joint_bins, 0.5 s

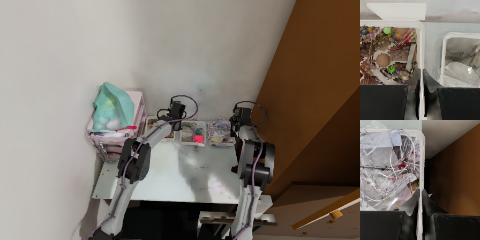R joints -10 130 98 -15 -5 -6, 561 -315 39, 68 -3 -74, -3 -100 1, 3. L joints -24 143 124 -27 -19 -17, 587 20 55, 73 3 -69, 3 -100 -2, 3. Camera -92 -40 868, 67 3 -74, 4 -100 -1

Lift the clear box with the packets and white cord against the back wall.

128 130 128 130 128 128 0 128 129 126 131 127 128 0
